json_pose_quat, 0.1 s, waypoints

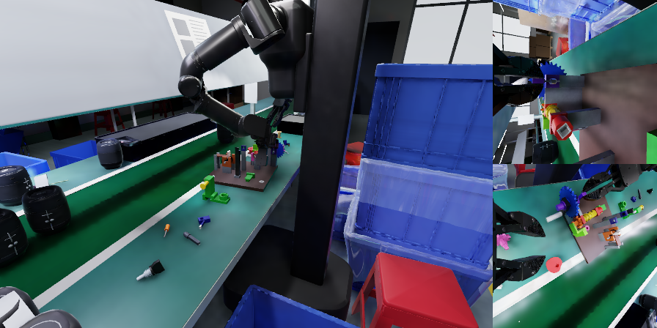R 145 -310 191, 23 52 -82, 91 -42 -1, 36. L 53 -96 138, 10 -86 -50, 99 11 -1, 10. Camera -341 1039 533, 40 -83 -38, -90 -43 0
{"right": {"position": [0.145, -0.310, 0.191], "rotation": [0.164, -0.804, -0.514, -0.251], "gripper": 0.036}, "left": {"position": [0.053, -0.096, 0.138], "rotation": [0.373, 0.575, 0.647, -0.336], "gripper": 0.010}}

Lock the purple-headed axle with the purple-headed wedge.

{"right": {"position": [0.144, -0.310, 0.190], "rotation": [0.167, -0.804, -0.513, -0.251], "gripper": 0.037}, "left": {"position": [0.054, -0.097, 0.132], "rotation": [0.372, 0.575, 0.647, -0.335], "gripper": 0.000}}
